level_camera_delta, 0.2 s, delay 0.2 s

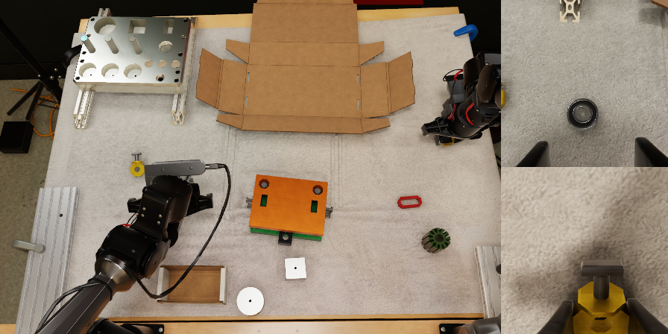R 356 838 392, -1 100 8, 99 0 13, 30. L -187 755 269, -5 72 69, 100 2 5, 47. Camera 853, -6 93 37, 100 7 0

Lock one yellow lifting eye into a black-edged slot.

R500500500500500500476 L449526519506498499499
